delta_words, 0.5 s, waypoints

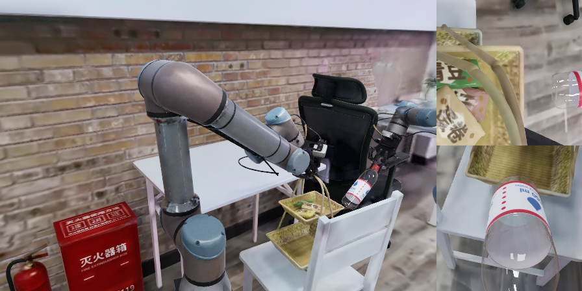R 708 541 1199, -42 88 -22, -60 -9 79, 32. L 366 481 994, 57 81 15, 73 -58 37, 10. Camera 1355, 0 34 94, 100 0 0

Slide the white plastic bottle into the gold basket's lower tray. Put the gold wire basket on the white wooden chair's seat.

R right 10 down 100 near 30 tipnear 8 cw 9 tipleft 4 close 32 L left 2 down 94 near 2 tipaway 0 close 10
